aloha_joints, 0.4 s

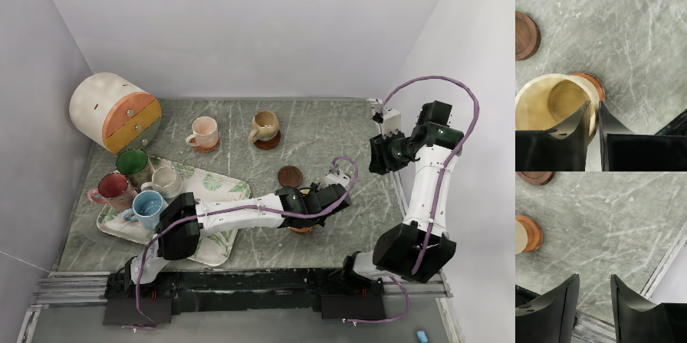R joints -23 80 87 -74 -26 -44, 276 -366 247, 50 26 -82, 45 -89 -1, 32. L joints -77 123 109 -35 -27 -27, 185 -210 149, 57 -47 -68, -63 -78 1, 6. Camera -177 5 958, 51 -4 -86, -2 -100 4
[-1.347, 2.154, 1.908, -0.618, -0.468, -0.478, 0.07, -0.398, 1.394, 1.514, -1.292, -0.447, -0.773, 0.35]

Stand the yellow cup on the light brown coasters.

[-1.347, 2.192, 1.857, -0.548, -0.460, -0.477, 0.00, -0.398, 1.394, 1.514, -1.292, -0.447, -0.773, 0.35]
